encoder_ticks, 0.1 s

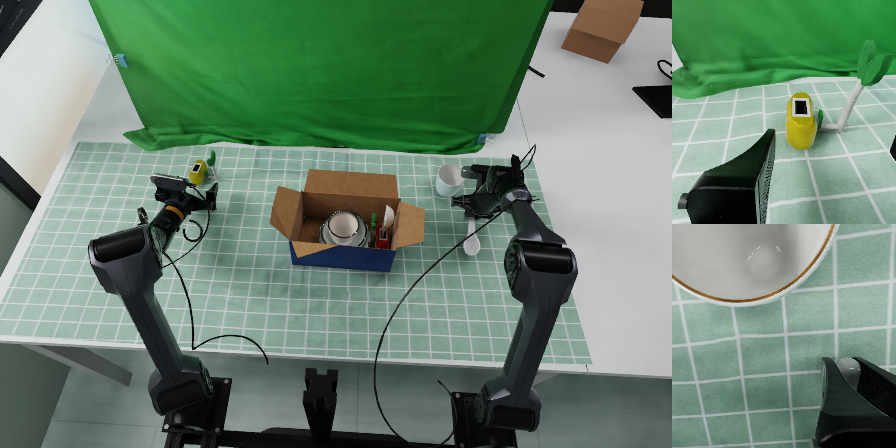R joints -3 127 -98 1 54 -2, 489 -319 29, 21 0 -98, -4 -100 -1, 17. L joints 25 125 -60 42 -48 -21, 516 413 48, 93 -11 -34, -13 -99 -1, 99. Camera -121 29 938, 52 1 -85, 6 -100 3
2016,3491,933,2055,2663,2030,17,2327,3465,1364,2530,1503,1807,99

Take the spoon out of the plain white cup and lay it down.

2017,3502,944,2049,2641,2041,10,2327,3465,1364,2530,1503,1807,100
